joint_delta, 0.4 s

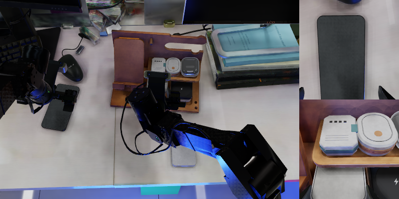R joints 42 118 73 8 40 27, 468 -53 55, 86 -10 -50, -11 -99 0, 63. L joints -7 110 86 -49 1 5, 424 247 69, 26 -5 -97, -21 -98 0, 87. Camera -14 -13 854, 49 -2 -87, -3 -100 1

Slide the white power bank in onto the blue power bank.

R500505504499491495515 L500500500500500500501
